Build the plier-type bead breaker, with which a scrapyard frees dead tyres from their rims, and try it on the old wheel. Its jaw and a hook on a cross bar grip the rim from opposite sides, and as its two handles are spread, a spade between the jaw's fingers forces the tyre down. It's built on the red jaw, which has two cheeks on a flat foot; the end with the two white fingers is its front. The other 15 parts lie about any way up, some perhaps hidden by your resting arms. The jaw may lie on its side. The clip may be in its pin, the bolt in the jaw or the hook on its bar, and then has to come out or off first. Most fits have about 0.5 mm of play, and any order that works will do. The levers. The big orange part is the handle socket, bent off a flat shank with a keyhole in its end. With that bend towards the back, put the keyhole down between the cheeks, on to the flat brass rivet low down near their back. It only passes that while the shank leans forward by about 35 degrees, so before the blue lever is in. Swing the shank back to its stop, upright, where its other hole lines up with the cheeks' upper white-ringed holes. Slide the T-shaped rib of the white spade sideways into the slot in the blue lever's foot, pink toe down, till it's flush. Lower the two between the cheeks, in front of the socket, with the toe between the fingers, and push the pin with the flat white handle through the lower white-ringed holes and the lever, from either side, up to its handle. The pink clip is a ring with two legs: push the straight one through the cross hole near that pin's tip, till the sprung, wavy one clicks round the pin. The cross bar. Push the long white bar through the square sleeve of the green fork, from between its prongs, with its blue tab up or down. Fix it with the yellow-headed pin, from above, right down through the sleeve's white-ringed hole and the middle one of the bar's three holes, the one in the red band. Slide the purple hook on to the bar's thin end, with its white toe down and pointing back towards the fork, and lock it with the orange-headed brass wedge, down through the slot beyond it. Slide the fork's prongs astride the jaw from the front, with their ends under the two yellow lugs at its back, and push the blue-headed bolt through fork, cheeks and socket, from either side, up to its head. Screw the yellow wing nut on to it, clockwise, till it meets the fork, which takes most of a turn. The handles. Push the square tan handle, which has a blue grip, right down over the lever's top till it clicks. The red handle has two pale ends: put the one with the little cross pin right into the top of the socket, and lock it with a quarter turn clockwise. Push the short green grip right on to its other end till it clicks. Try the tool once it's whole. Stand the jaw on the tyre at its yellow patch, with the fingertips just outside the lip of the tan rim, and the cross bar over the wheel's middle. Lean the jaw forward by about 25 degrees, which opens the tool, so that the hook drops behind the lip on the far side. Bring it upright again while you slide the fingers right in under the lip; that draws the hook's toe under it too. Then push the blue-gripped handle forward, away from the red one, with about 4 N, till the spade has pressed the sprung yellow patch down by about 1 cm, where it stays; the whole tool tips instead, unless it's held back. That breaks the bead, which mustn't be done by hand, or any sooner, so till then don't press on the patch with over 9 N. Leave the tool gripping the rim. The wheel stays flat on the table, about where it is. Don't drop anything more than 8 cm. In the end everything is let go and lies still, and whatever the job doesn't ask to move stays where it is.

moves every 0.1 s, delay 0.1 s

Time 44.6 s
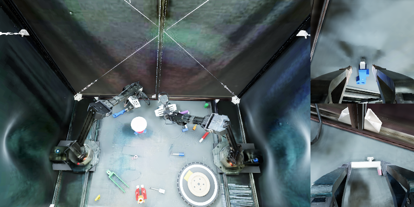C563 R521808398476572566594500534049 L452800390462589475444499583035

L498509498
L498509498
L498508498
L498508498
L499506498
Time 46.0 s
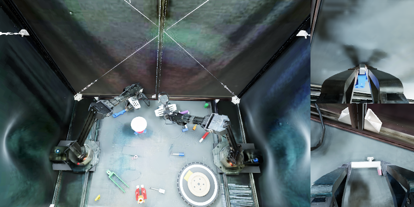C563 R521808398476572566594500534049 L452801389461588473443500582009

L499501501500501500491
L499501502
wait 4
L502487493
L503473486
L505452483
L508435483
L509430480502507498491
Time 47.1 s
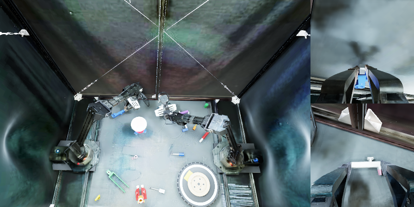C563 R521808398476572566594500534049 L452789384459587472444500583009

L510432477502513498491
L513448466502527498491
L514464456501538499491
L516475449501547498491
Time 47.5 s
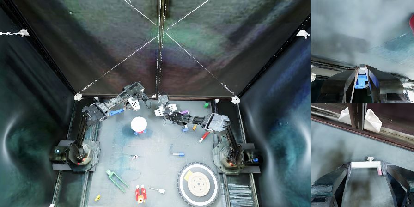C563 R521808398476572566594500534049 L454775376454587484468500595009

L516480447501550499491
L514482448501550498491
L513484448501549498491
L513484448501550499491
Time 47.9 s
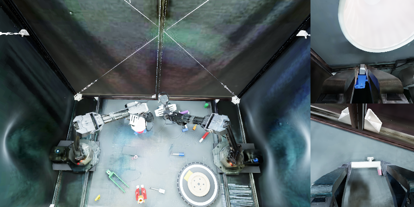C563 R521808398476572566594500534049 L459771358454588513529501596009

L513485449501550499491
L513485448501550499491
L514486448501549499491
L514486448501550499491
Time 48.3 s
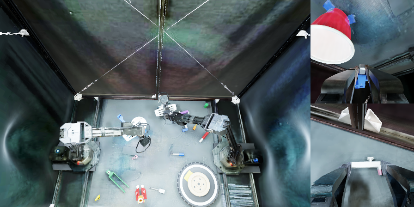C563 R521808398476572566594500534049 L465766341471588538579500561009

L514488447500550499491
L513488447500550499491
L513488447500549499491
L513488447500549499491
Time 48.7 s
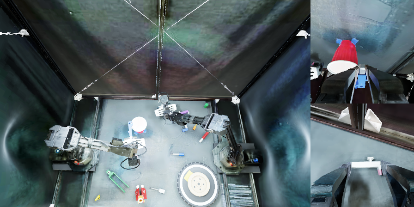C563 R521808398476572566594500534049 L471762320502588547600500496009

L513489446500549499491
L513491448500548499491
L514493448500547499491
L515511464500536499491
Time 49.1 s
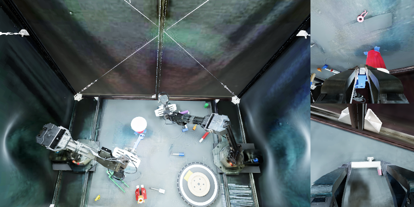C563 R521808398476572566594500534049 L476759304526588540584499446009

L515529478500525499491
R504490490 L516550496500513500491
R507480479 L516565508501506501491
R504472464500499500490 L515572516
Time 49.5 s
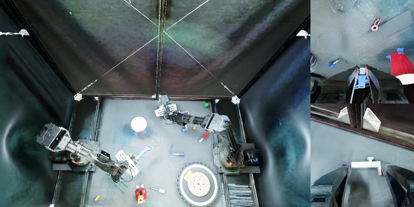C563 R524807397478572566595500532049 L482773300536587533570498429009

R496466453501496501490 L514572516
R482475440500491501490 L511562511
R474485433500489501490 L506552508
R472494430500488501490 L503538504
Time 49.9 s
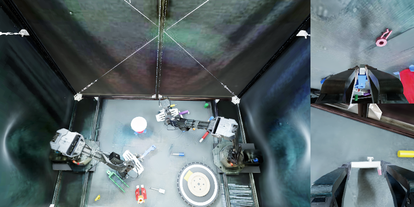C563 R521800381474572564593499538049 L487795304536587533570498429009

R472496427500487501490 L500527502
R475497426500487501490 L499515501
R478496426500487501490 L497509501
R482496426501487501490 L497504502
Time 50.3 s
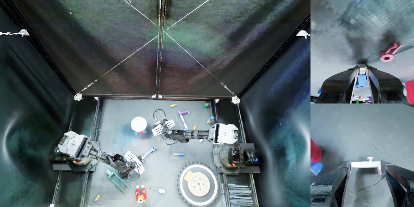C563 R512801358466573559586500550049 L487801304536587533569498428009

R485497424501486501490 L497504502
R490496425501486501490 L497504502
R493497424500486501490 L497504501
R497496433500488501490 L497502501
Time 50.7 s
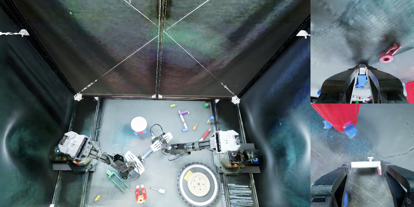C563 R508802334457572554578500563049 L487801305536587533570499428009

R500497441500489501490
R502496462501493501490 L498501501
R502495476500495501490
R501495488
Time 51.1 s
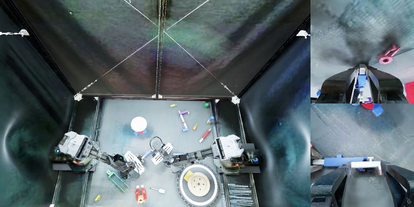C563 R507802320452572550572500570049 L487801305535587533570499428009

R501494493
R501495494
R501495494
R501496495
R502496494
R501496494
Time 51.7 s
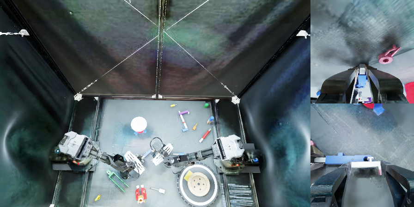C563 R508801320452572549571500570049 L487801305535587533570499428009

R500498496
R500500497
hold
hold
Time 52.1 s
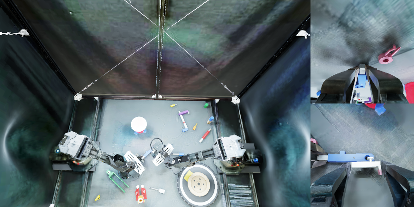C563 R508801319451572549571500570049 L487801305535587533570499428009

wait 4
R502505497500502500490
R504511495501504499490
R504511496501503499490
R503510498
R501506501
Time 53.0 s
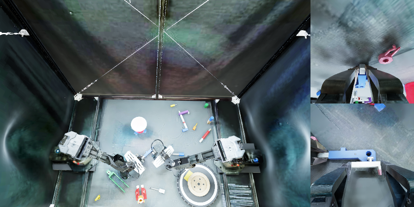C563 R509802317452572550573501568049 L487801305535587533570499428009

R501506502
R501506502
R500504501
R500502500
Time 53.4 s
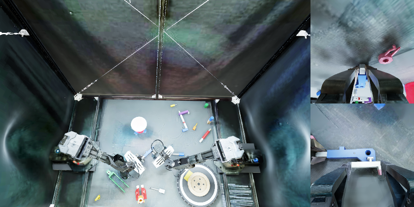C563 R509804317453572551573500568049 L487801305535587533570499428009

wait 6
R499501501
R498501500
R499502500499500501490
R498501500
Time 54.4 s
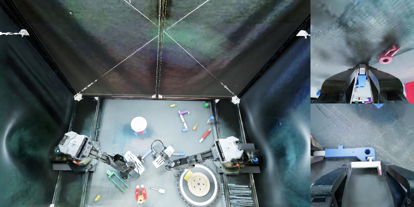C563 R509804317453572551573500568049 L487801305535587533570499428009

R499503501
R500503500
R501503501
R501502501
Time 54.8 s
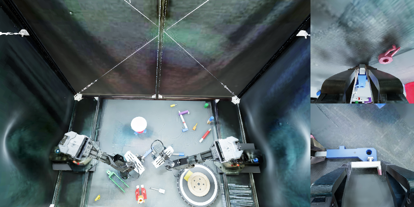C563 R509805317452572551573501568049 L487801305535587533570499428009

R500505501
R500508500
R500508500
R500508499
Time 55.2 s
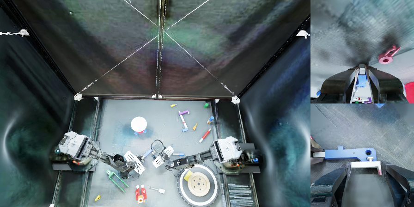C563 R509807317453572551574500568049 L487801305535587533570499428009

R500508500
R499506500
R500504500
hold
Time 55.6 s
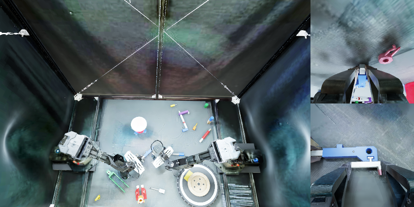C563 R509808318453572551573500568049 L487801305535587533570499428009

hold
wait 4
R500500500500499500516
R500500500500499500516
R500500499500500500514
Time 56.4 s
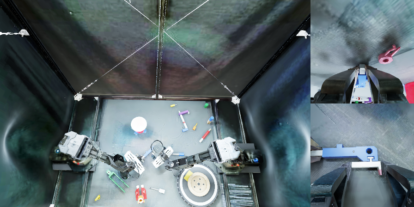C563 R508809317452572550573501569062 L487801305535587533570499428009

hold
R502500502
hold
hold
